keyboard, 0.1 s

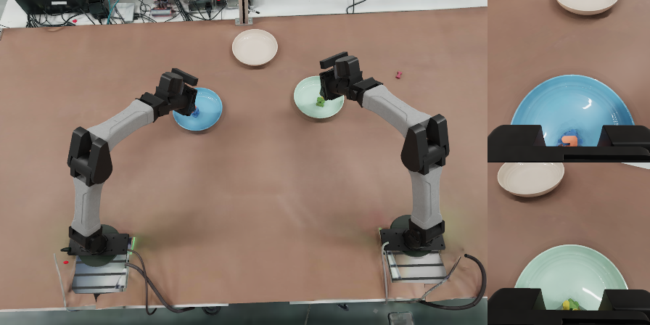R 281 945 649, -30 70 65, 91 0 42, 18. L -228 960 600, 35 73 59, 86 0 -51, 17. Camera 1023, -3 93 36, 100 3 0

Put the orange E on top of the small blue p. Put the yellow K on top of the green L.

R> r1 x3 L> x2
